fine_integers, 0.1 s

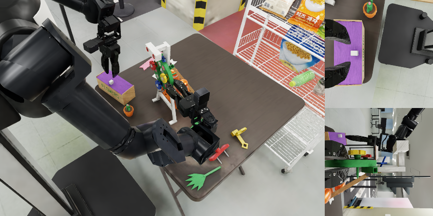R 436 -104 92, 14 99 2, 99 -14 0, 16. L 324 202 -23, -17 -3 -99, -18 98 0, 45. Camera -38 -644 820, 39 49 -78, 78 -63 0
43647,-10415,9239,-12921,-11245,-13228,1599,32393,20218,-2310,2671,-29591,187,4518

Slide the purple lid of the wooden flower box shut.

43618,-10667,9096,-12920,-11240,-13230,3468,32390,20220,-2312,2659,-29584,186,4584
